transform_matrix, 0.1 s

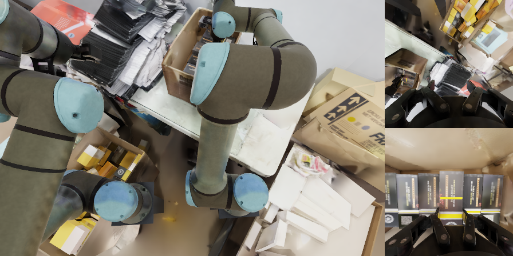R 639 -177 122, -1 0 -100, 88 -47 0, 60. L 371 271 410, 48 0 -88, 2 100 1, 87. Camera -45 -8 871, 38 -4 -92, -6 -100 2
right matrix: 0.471 0.882 -0.005 0.639 0.882 -0.471 -0.005 -0.177 -0.006 -0.002 -1.000 0.122; gripper: 0.060
left matrix: -0.879 0.016 0.476 0.371 0.020 1.000 0.003 0.271 -0.476 0.012 -0.880 0.410; gripper: 0.087

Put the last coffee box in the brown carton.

right matrix: 0.471 0.882 -0.006 0.639 0.882 -0.471 -0.005 -0.177 -0.007 -0.003 -1.000 0.120; gripper: 0.067
